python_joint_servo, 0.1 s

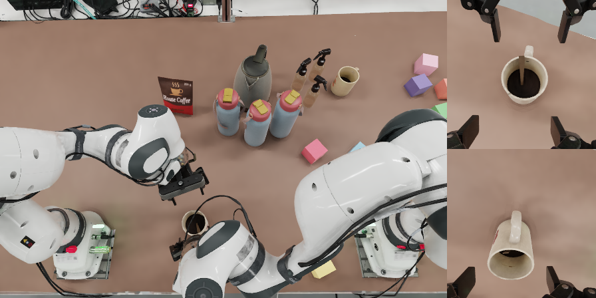R joints 67 25 34 -111 -51 127 -69, -24 115 148, 37 16 -91, -37 93 1, 86. L joints -36 -10 -30 -151 -42 131 125, 89 139 144, -41 -13 -90, -35 94 3, 85. Camera -89 8 1036, 36 2 -93, -1 -100 -2
right.servo_j([1.170, 0.439, 0.601, -1.931, -0.885, 2.214, -1.206])
right.gripper.move(0.086)
left.servo_j([-0.634, -0.174, -0.522, -2.638, -0.732, 2.291, 2.173])
left.gripper.move(0.085)

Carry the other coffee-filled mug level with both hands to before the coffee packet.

right.servo_j([1.174, 0.416, 0.613, -1.951, -0.864, 2.198, -1.199])
left.servo_j([-0.655, -0.236, -0.539, -2.678, -0.759, 2.310, 2.158])
left.gripper.move(0.086)
